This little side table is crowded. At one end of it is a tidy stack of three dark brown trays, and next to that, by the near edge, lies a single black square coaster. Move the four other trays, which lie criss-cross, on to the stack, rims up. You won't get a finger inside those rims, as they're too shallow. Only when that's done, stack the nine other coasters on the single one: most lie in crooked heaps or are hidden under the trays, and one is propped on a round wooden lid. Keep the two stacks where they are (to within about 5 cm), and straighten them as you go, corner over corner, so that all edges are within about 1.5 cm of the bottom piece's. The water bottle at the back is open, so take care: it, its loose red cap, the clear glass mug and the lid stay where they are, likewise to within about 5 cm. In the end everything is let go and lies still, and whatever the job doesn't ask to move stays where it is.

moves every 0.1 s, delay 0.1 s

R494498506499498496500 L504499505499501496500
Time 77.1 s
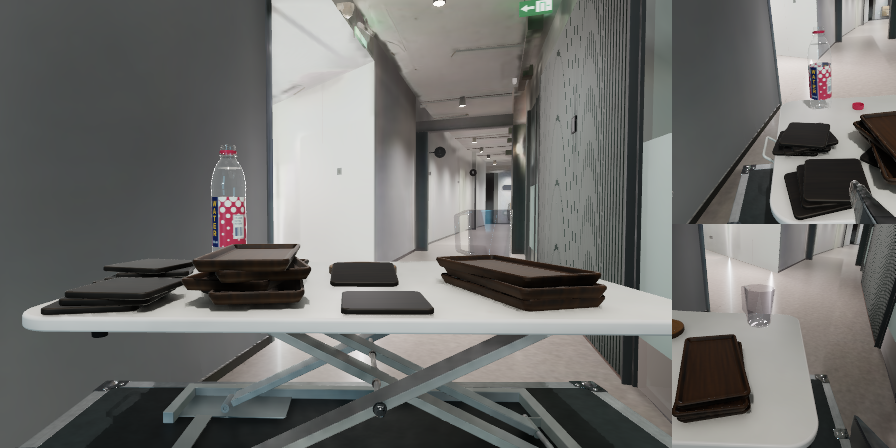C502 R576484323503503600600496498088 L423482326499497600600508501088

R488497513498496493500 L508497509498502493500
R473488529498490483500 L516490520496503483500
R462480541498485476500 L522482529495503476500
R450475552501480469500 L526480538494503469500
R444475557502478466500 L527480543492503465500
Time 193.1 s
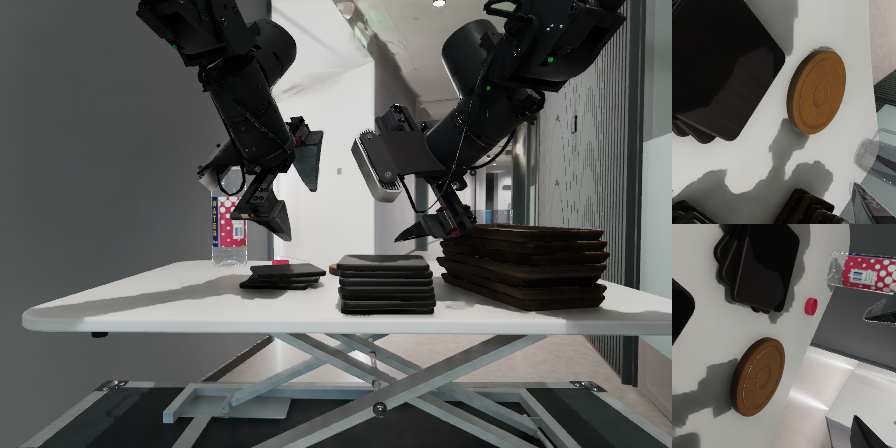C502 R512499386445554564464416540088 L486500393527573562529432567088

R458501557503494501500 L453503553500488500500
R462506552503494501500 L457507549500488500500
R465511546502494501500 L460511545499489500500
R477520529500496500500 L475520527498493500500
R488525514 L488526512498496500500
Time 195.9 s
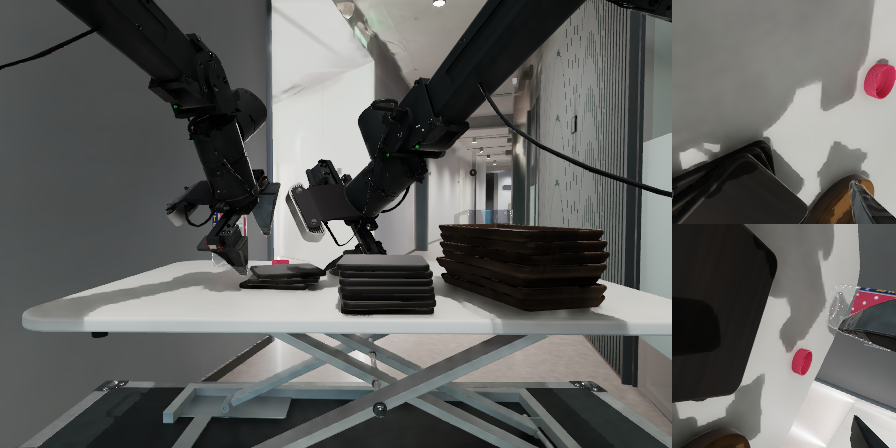C502 R491512409439557554458418539088 L471515408514584553521445581088

R491500493499498500500 L514499495500503499500
R492499493499497502500 L511496498501503497500
R491498493498497502500 L511494499501503496500
R488496491498496503500 L514493499501503495500
R487492491498496503500 L515488499501503495500
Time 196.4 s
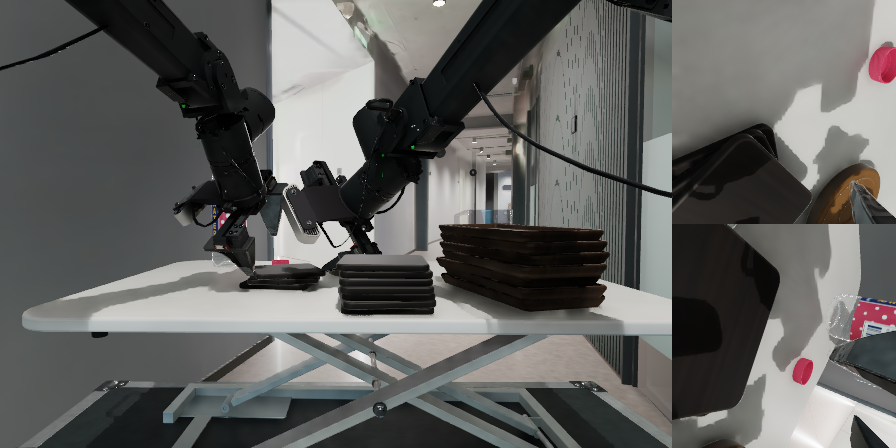C502 R490513408438558553457419539088 L473515407514584553523446581088

R486488490499496504500 L516484499502504495500
R486479487498495504500 L520476497502504494500
R486470483498494505500 L524469495502504493500
R494463476499494505500 L531462487502505493500
R501460470500495505500 L537460479502505493500
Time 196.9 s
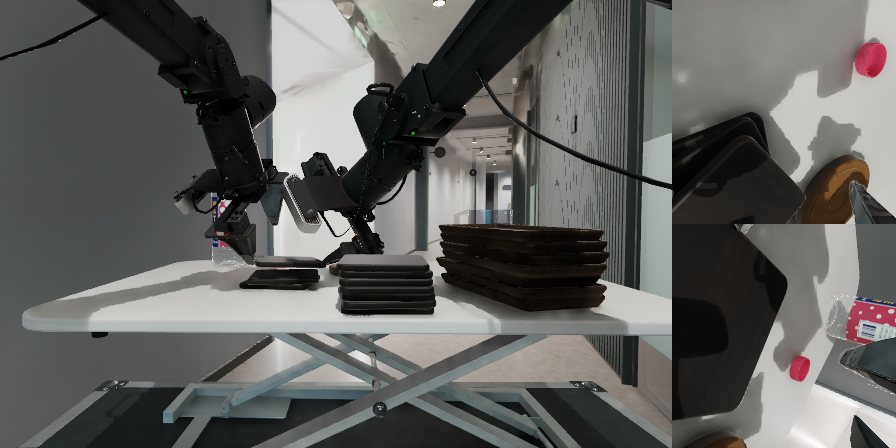C502 R491509406439559552456420540088 L474510406514584553523446581088

R511466461500499505500 L547467469502507494500
R517472455501502506500 L552474463501509494500
R521479453502507506500 L555484461500512493500
R522481455503510506500 L554490461500514493500
R521483458503510506500 L552493463500513493500
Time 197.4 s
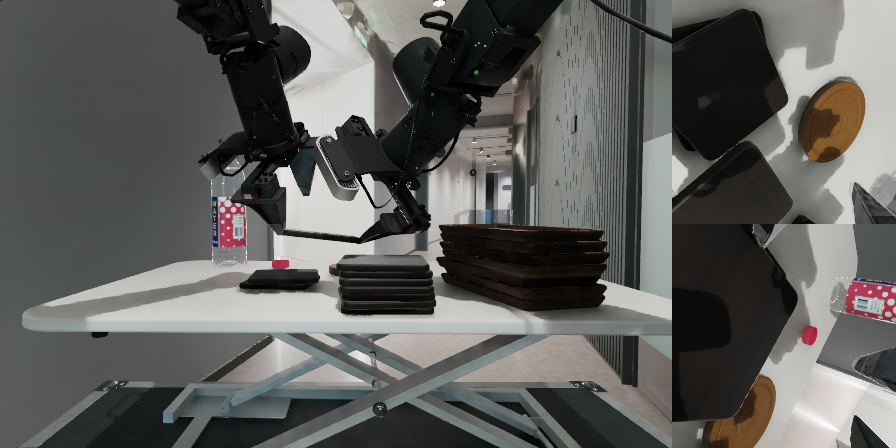C502 R505501389445560558460420545088 L487500393518584552529445579088

R520484461504510506500 L551493464501512493500
R519487466503507505500 L545495466501509494500
R518490471503504505500 L540495467500506495500
R511493479503500505500 L532498475500504495500
R506496486503499504500 L526501480500503495500
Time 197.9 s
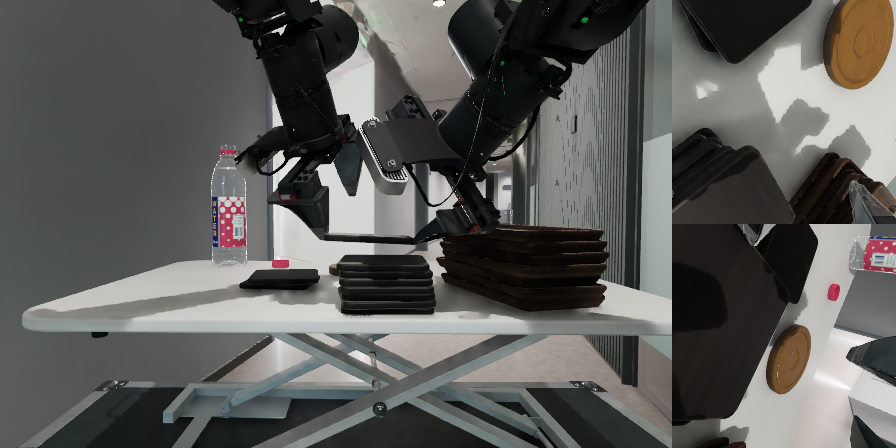C502 R519500372455560567467420550088 L502501379523584549537445575088

R498500493503498504500 L518503489500502495500
R494502497502497504500 L514504494501502495500
R493501499502497504500 L511502497501502496500
R493503499501497503500 L510502497501503496500
R495504498501498502500 L508501497501502497500
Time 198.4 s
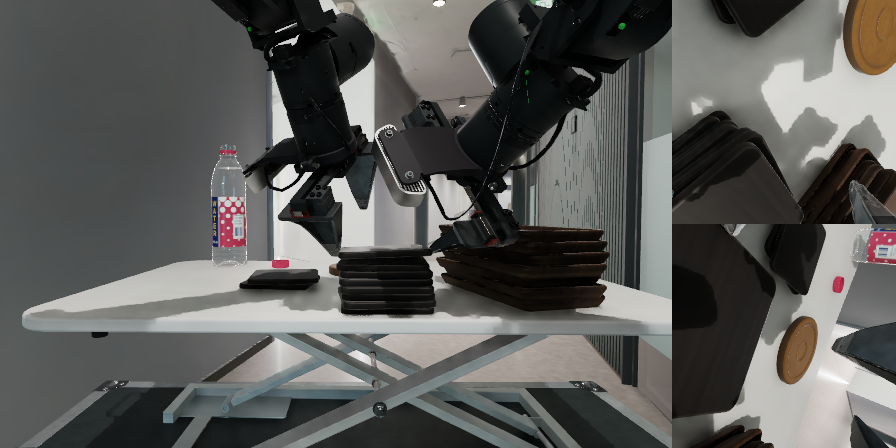C502 R522502370455558568469418549088 L504505376523584549537446576088

R496504498 L506502497
R499503500501499501500 L503500498501501499500
R501502500500500500500 L501499498
R504501499 L498497498500501500500
R507500499 L496496499
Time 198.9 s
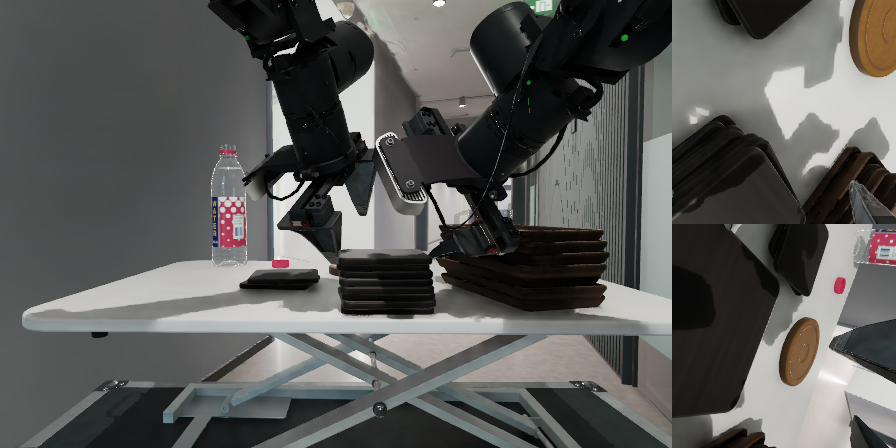C502 R522503370455557568469418548088 L504507375523584549537445575088

R510497499 L493492499
R511494499 L491490499
R508488498 L493485498
R505484499 L496482497
R502488499 L499486497
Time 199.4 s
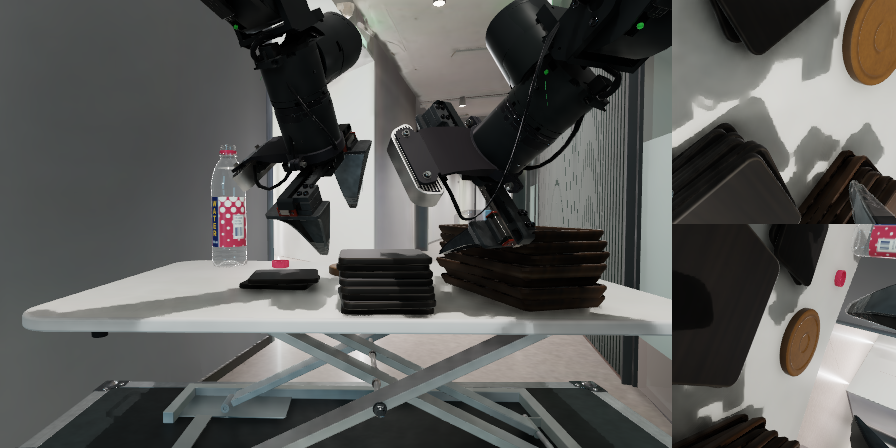C502 R525501370455558568469418549088 L501504376523584550536445575088

R502495499 L500492497
R501500498 L500497498
L500497498
L500497498
L501497498
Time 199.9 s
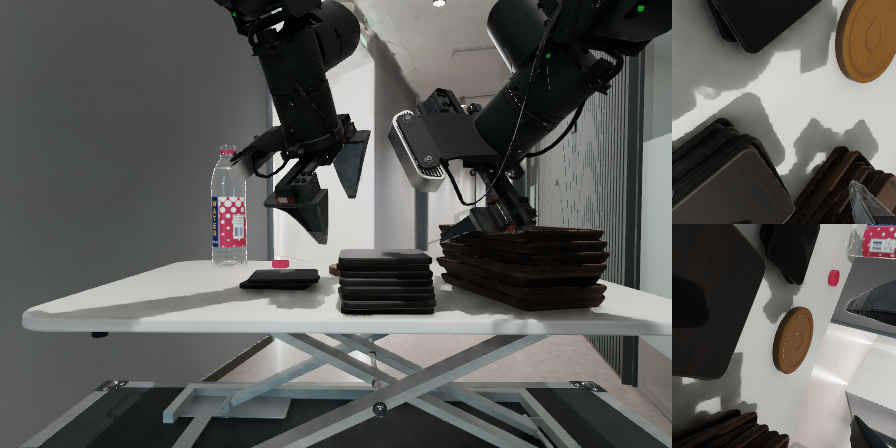C502 R525498370455558568469418548088 L501502376523584549537445575088

L500497499
hold
hold
hold
hold
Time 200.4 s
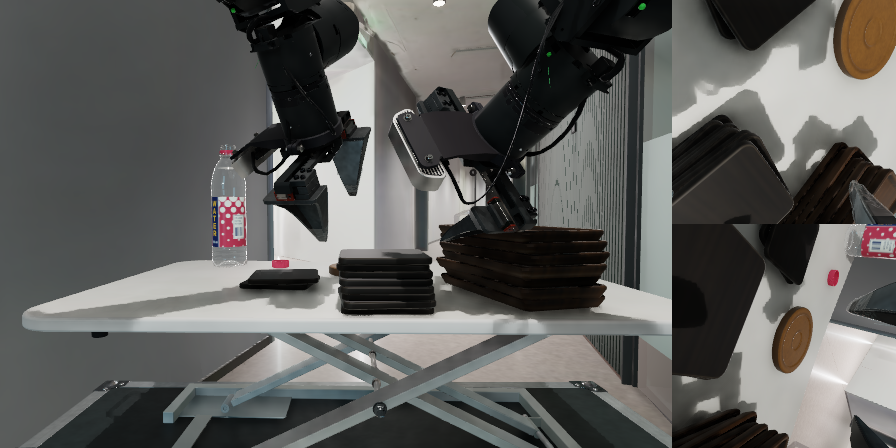C502 R525498370455558568469418548088 L501501375524584549537445575088

hold
R496500506 L496500505
R492500512501498500500 L491500511502499499500
R480500527502495500500 L479499527504497498500
R470500537503492500500 L470499540506496497500
R461500545504489501500 L462498552508496497500
R458500549504488501500 L460500556509496497500
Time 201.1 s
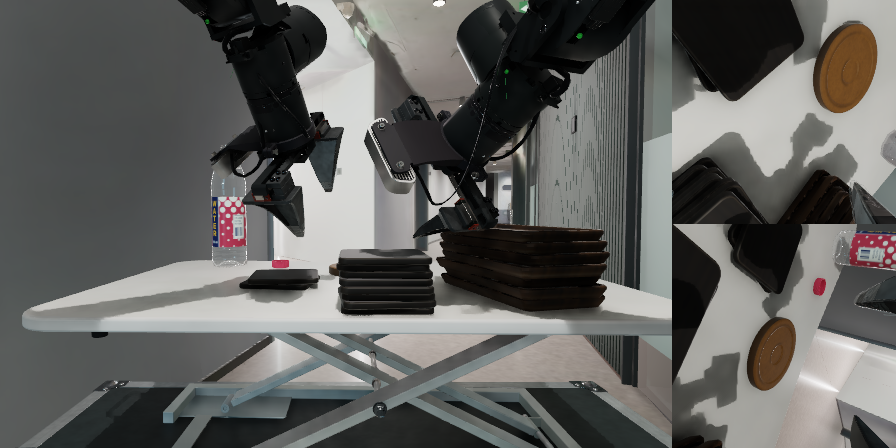C502 R518498381451555567466417544088 L491500386524581554533441574088

R457501550504487501500 L461501556509496497500
R457501550504487501500 L461500556510496497500
R460510545504488501500 L464507552509497497500
R464519540503489500500 L468515548508498497500
R475529525501492500500 L480525532506499498500
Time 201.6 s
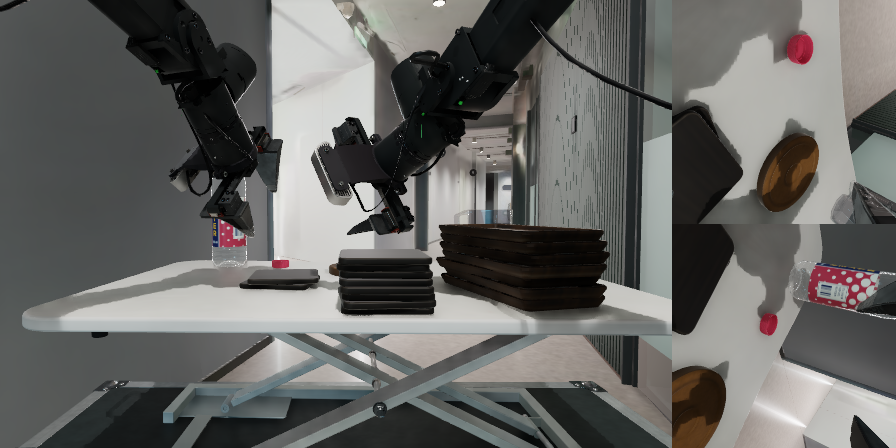C502 R499499406438549561462413531088 L471501411522572566524430568088

R486532512500495500500 L491530518504500499500
R492522501499497500500 L504523504500501500500
R493510496498497500500 L508516496497502501500
R493501496 L506508495
R495500497 L504505497
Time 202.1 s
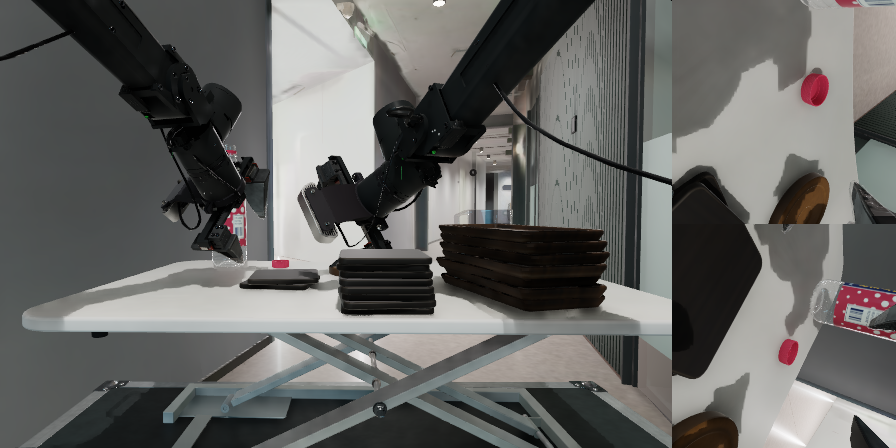C502 R494510410435551556459414531088 L467510415522571567524430567088

R497500499 L502503500
R498501500 L501503500
L501503501
R498501499 L501503500
R499501499 L501503500
L501502501
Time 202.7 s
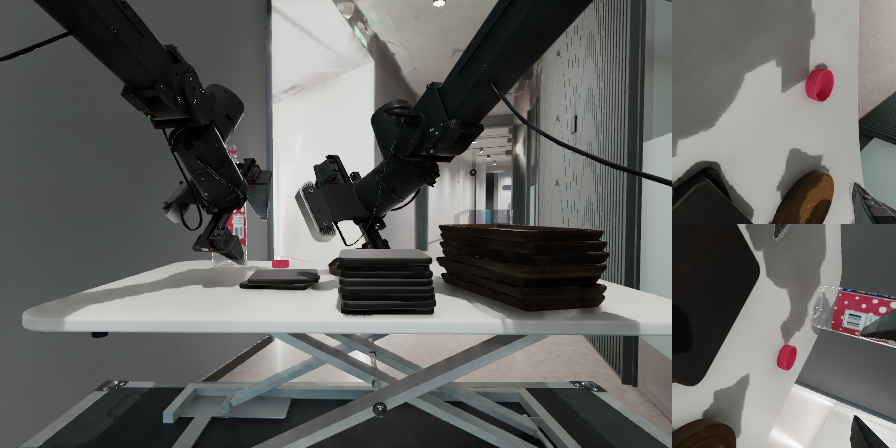C502 R493510409435551555459414531088 L468511415523572566524430567088

L501502501
hold
L501498501
L501498501
L501498501
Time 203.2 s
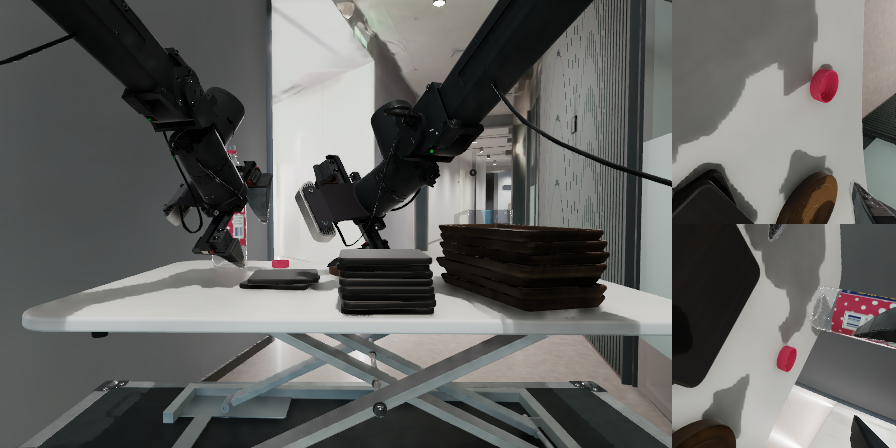C502 R493510409434551555459414531088 L468512415523572566524431568088

hold
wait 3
R499504497499500499500 L501504495498500500500
R498508494497500498500 L503508490495501501500
R498511491494499497500 L504512485492501502500
R498512489493499497500 L503514482491501503500
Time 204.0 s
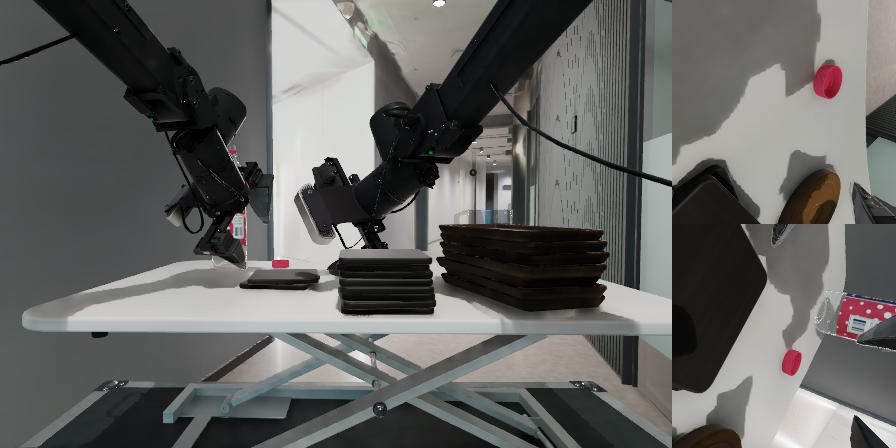C502 R492512408434553554458415532088 L469513414523574564525432569088

R497509491495499498500 L504511486493501502500
R495505493 L505507490496501501500
R491502493499499499500 L507504492497501501500
R489501493499498499500 L509503492498502500500
R490497494500498501500 L509501494499502499500
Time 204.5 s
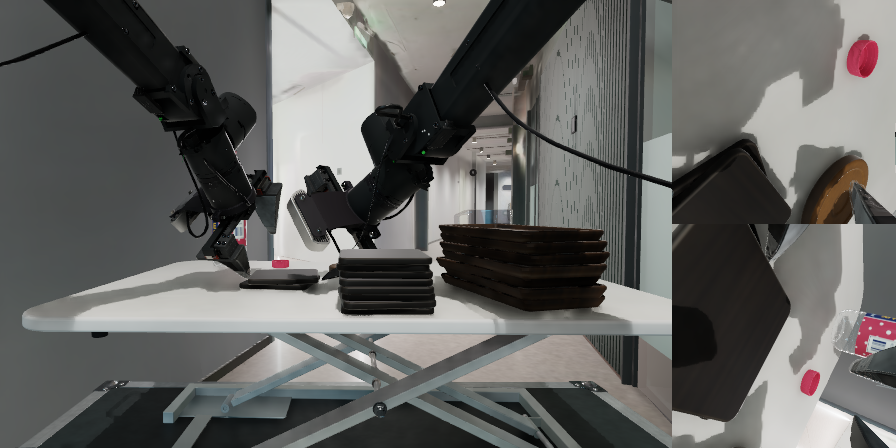C502 R490515404435558549455418536088 L472516409523578558529437572088

R492496496500498502500 L508499496499502497500
R491494495501497503500 L510496497499502496500
R489492494500497503500 L512495497499503496500
R488487493500496503500 L514490496499503495500
R488482493500496503500 L514488495499503495500
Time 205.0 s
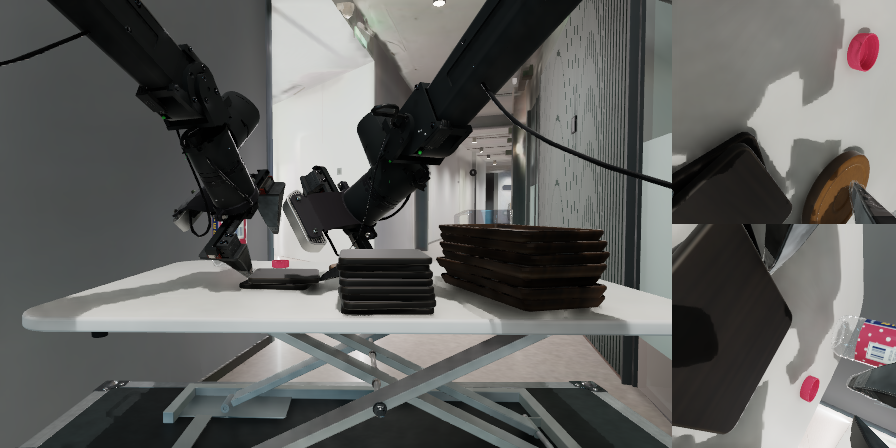C502 R489515404435558548454419536088 L473515409523578558529437572088

R487472491501495504500 L518480492499504495500
R487462488501495505500 L522470490499504494500
R494453481501495505500 L528461483500504494500
R501450476502496505500 L534458476500504494500
R512458466501499505500 L545466465499507495500
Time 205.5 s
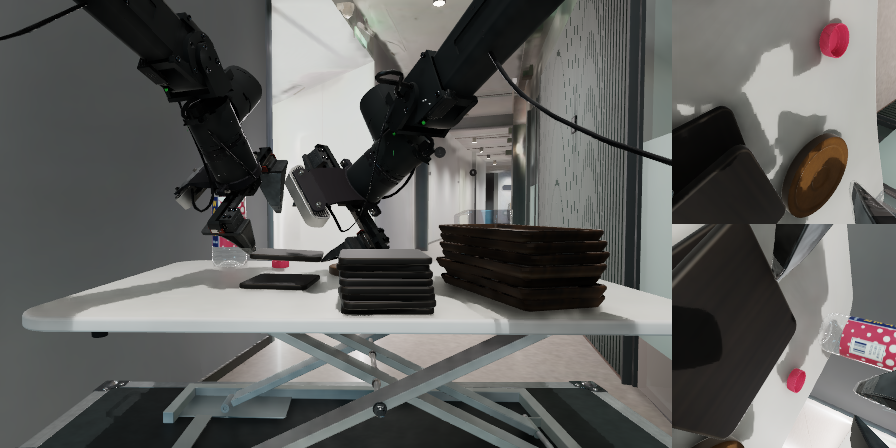C502 R491506401435559548454419537088 L475505407524577559528437572088

R519466460501502505500 L551475457498509495500
R524475458502507505500 L555486452498511495500
R527479461504512505500 L555493450498513495500
R526481466505512505500 L552496454498512495500
R525482471505510506500 L549497457498511495500
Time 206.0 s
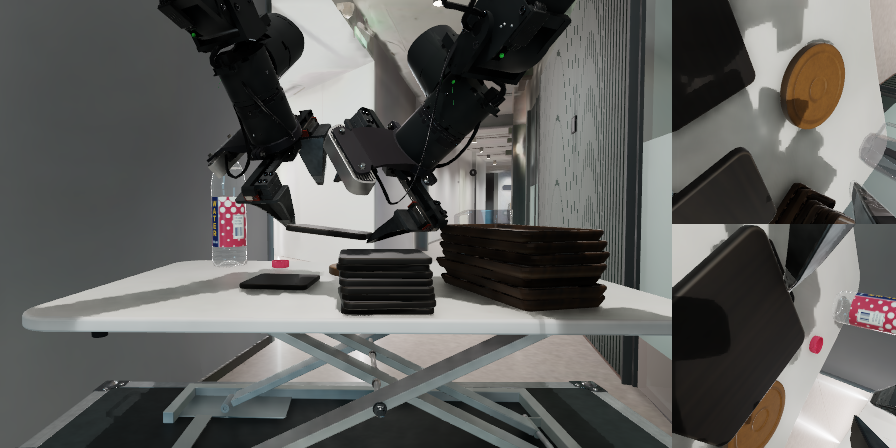C502 R507500382443561554458421545088 L492497391530577556536436568088

R522483476505507506500 L542498461498507496500
R521485478505504505500 L536500463498505497500
R513488484505501504500 L528501471498503497500
R507491489504500504500 L522501479499502496500
R499496495504498503500 L514503488499501496500
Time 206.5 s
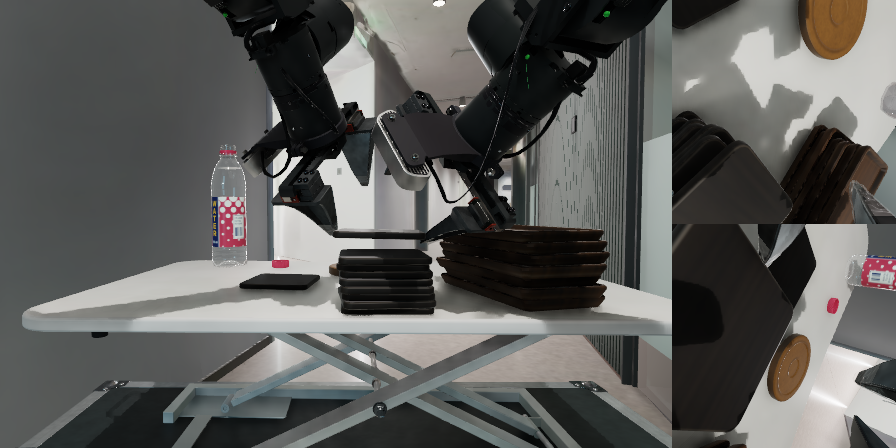C502 R520499370449560562464420548088 L505499377533578553541438566088

R495499499503498503500 L511505493499502496500
R493500501503498503500 L508505495500502497500
R494501501502498503500 L507505496500502497500
R496501501502499502500 L505505496499501498500
R497501501 L503504497
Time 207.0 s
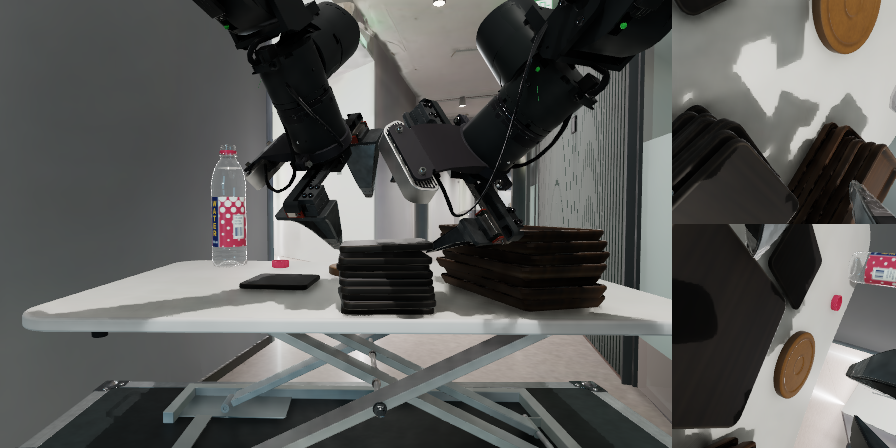C502 R521501370449558563465419546088 L505502376533578553541437567088

R499501501501500501500 L501504497499500500500
R502500501501501500500 L498503498
R505498501 L495502499
R507497501 L492501499499499501500
R509493501 L490496499
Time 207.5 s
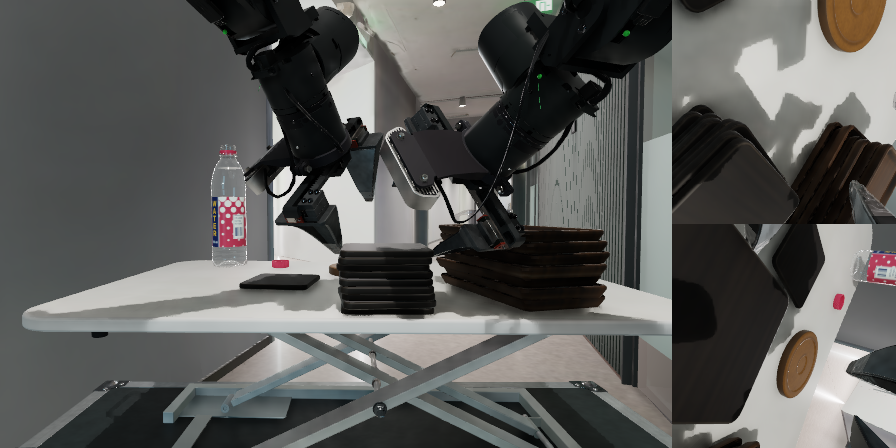C502 R522503370449558564465419546088 L505503375533578553541438567088

R510491500 L487493499
R508487499 L488487499
R505483499 L491484499
R502486500 L495489498
R501493500 L497494498
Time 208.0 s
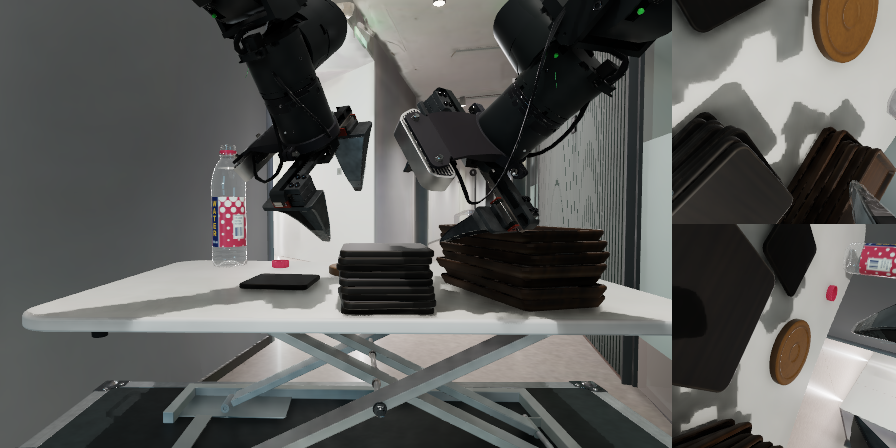C502 R525498370449558564465418546088 L502499376532578553541438567088

L497498498
L497499498
R501498500 L497498498
R501498500 L497498499
R501498500 L498499499
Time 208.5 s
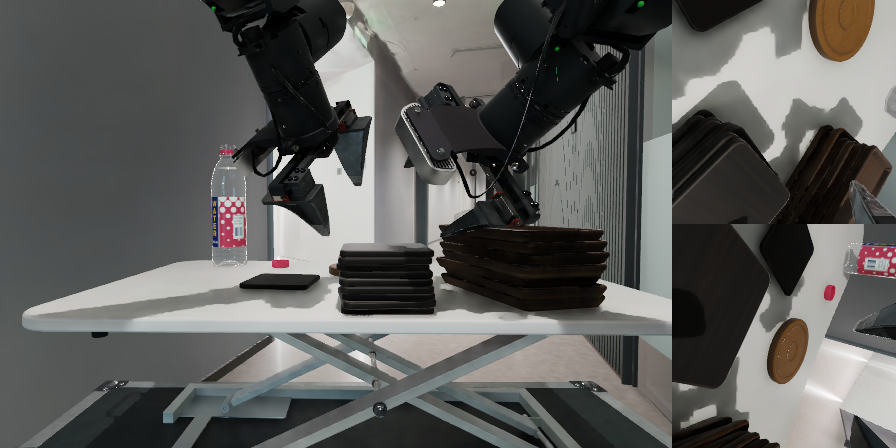C502 R525497370449558564465418546088 L502498375532579553541438567088

hold
hold
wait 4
R495500506501499500500 L495500506501500499500
R491500511501497500500 L491500512502500499500
R479501526502494500500 L479499529505499498500
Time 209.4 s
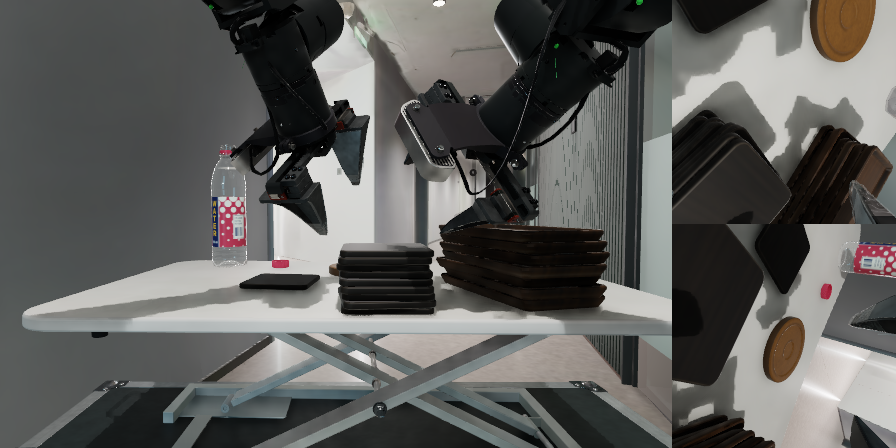C502 R525496371449557564465418545088 L501498376532579553541438567088

R469501537503491500500 L472498541506499497500
R462502545504489499500 L465499552508498497500
R459502548504487499500 L462501556509498497500
R458505550504487500500 L463502557509499497500
R458507549504487500500 L463503557509500497500
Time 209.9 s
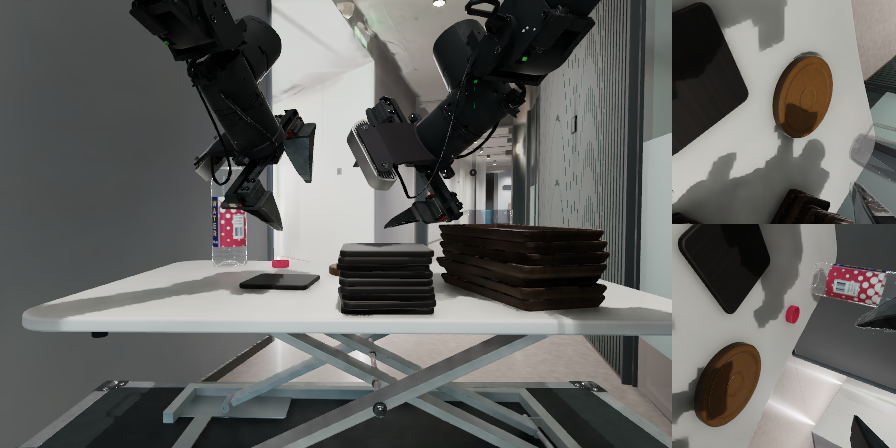C502 R510495392440553560459415534088 L484497397532572562535430562088

R462519544503488500500 L466514552508500498500
R465528539502489499500 L470524547508500498500
R477537524501492499500 L483533530506500498500
R487540510500495499500 L493535517504501499500
R491527499498497500500 L503524504501502499500
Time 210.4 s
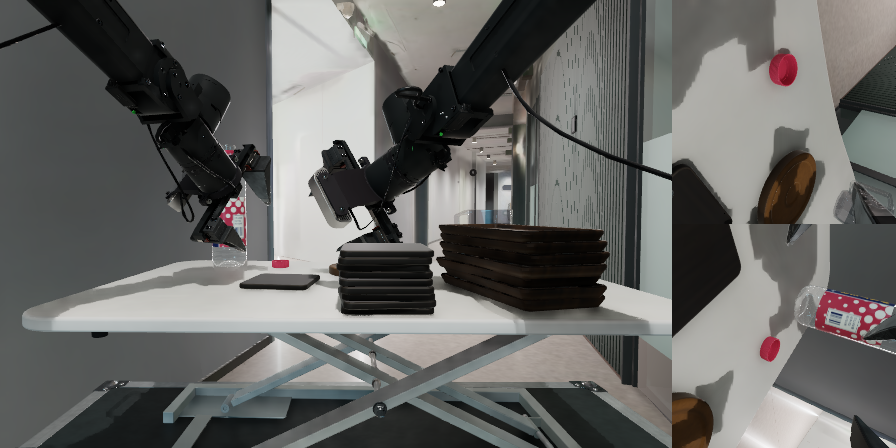C502 R495507410432551552454414524088 L469507417532564569531423556088

R490513494498497500500 L505517497498502500500
R491503494 L504508497
R494502496 L503506498
R498502498 L503506499
R499502499 L502505499
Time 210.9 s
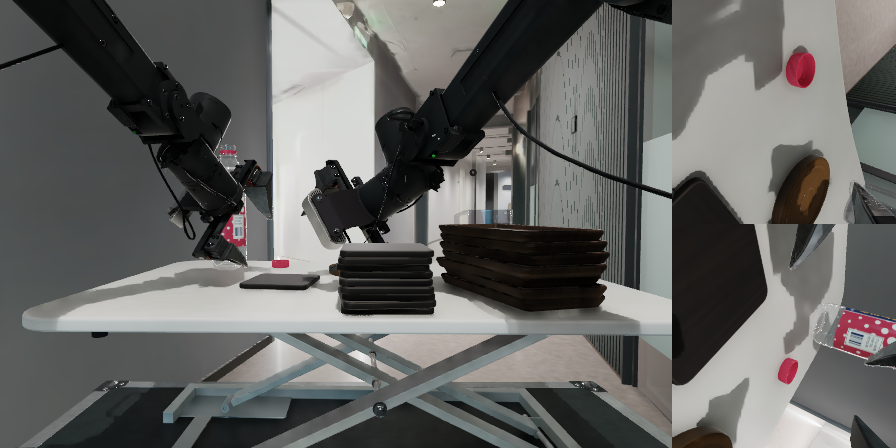C502 R493512409430552549453415524088 L469511417533565569532424556088

R499502499 L502505499
R499501499 L502505499
L502505499
L502503499
hold
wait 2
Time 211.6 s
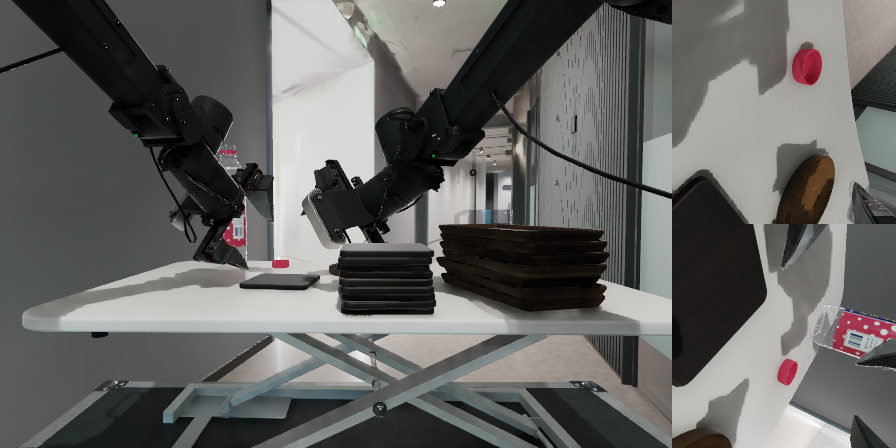C502 R493512409430552549453415524088 L470512416534565568532424557088

hold
R498504497498500499500 L500502499499500500500
R497506495497500499500 L500504497498500501500
R495509490495499498500 L500509492494500501500
R494511487493499497500 L499513488492500502500
R495512486492499497500 L498513487491500502500
R496511488493499497500 L498511488492500502500
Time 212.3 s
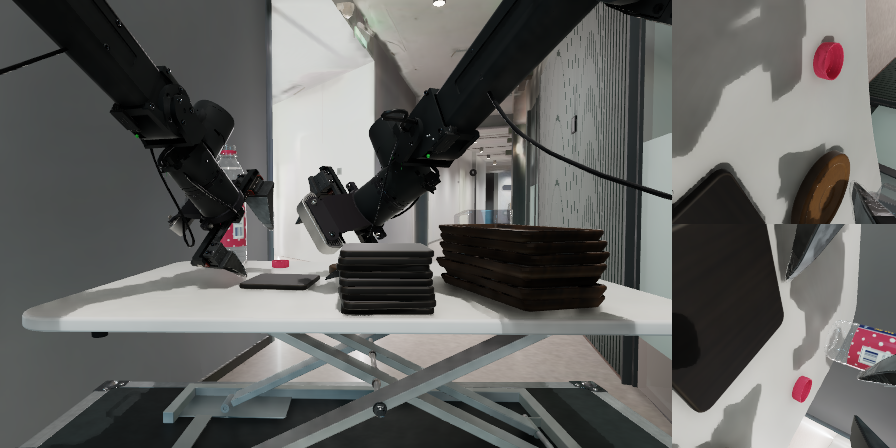C502 R491516405431557544451418529088 L470516414533570564533428561088

R496506492496499498500 L501507491495501501500
R494505492497499499500 L505504493497501501500
R490504491498498499500 L509504493497502501500
R487504489498498499500 L512504491497502501500
R488502490499497500500 L512503492497503499500
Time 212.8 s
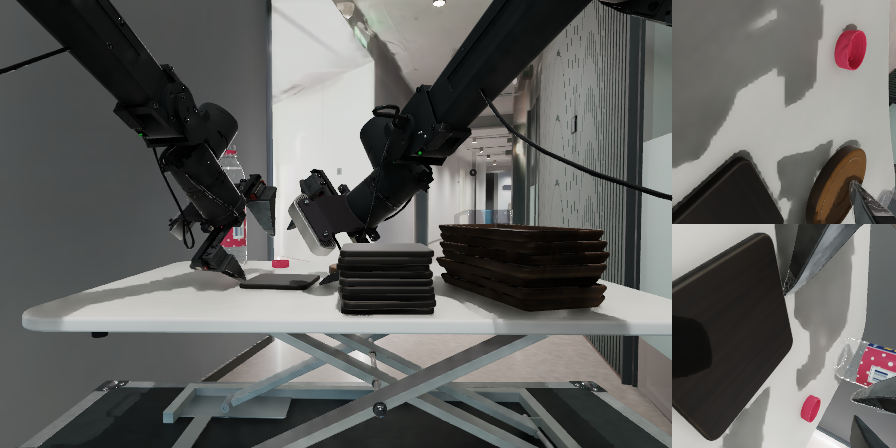C502 R488517402431560540449420531088 L471517411533573560535431564088

R492499494500498501500 L509502493498503498500
R492497495500498502500 L510501493497503497500
R491495494500497502500 L513500492497504496500
R490490494500497502500 L514495491497504496500
R489484493500497503500 L515490491497504496500
